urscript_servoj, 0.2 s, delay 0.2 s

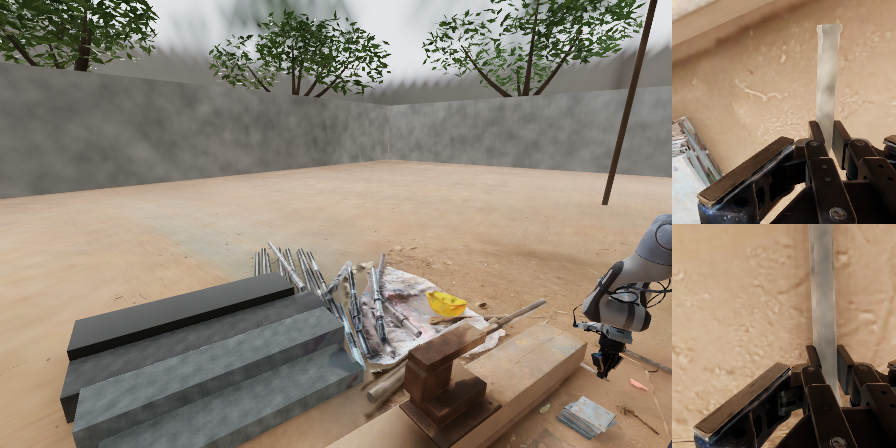R joints 3 29 3 -145 0 154 4, 338 -263 17, -34 -1 -94, -2 100 0, 18. L joints -16 16 -16 -153 34 156 136, 302 112 77, -3 21 -98, -34 -92 -18, 14. Camera 6 1533 981, 81 -52 -28, -54 -84 0
servoj([0.0500, 0.5041, 0.0469, -2.5254, 0.0074, 2.6914, 0.0726]) # right
rq_move(203) # right
servoj([-0.2826, 0.2811, -0.2730, -2.6621, 0.5910, 2.7167, 2.3678]) # left
rq_move(215) # left

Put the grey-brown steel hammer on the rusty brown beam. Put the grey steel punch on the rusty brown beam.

rq_move(254) # right
servoj([-0.2517, 0.1809, -0.3019, -2.6008, 0.0969, 2.3714, 1.8895]) # left
rq_move(255) # left
